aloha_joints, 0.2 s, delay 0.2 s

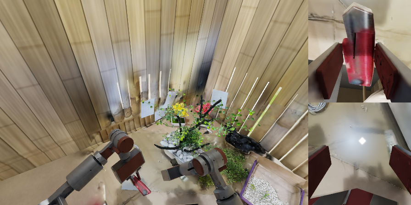R joints 109 -94 -113 -95 8 90 5, 400 -91 164, 34 23 -91, 35 -93 -10, 62. L joints -105 -101 133 -84 -22 102 -94, 377 95 122, -24 -23 -94, 70 -71 -1, 32. Torso joints 196. Base. Camera 60 1 930, 76 0 -65, 0 -100 0
[-1.837, -1.766, 2.322, -1.465, -0.393, 1.789, -1.634, 0.38, 1.903, -1.644, -1.964, -1.649, 0.132, 1.566, 0.092, 0.74, 0.196, 0.000, 0.000, 0.000]

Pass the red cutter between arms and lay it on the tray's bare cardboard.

[-1.837, -1.767, 2.322, -1.465, -0.393, 1.789, -1.634, 0.00, 1.980, -1.703, -2.248, -1.547, 0.176, 1.512, 0.057, 0.73, 0.196, 0.000, 0.000, 0.000]
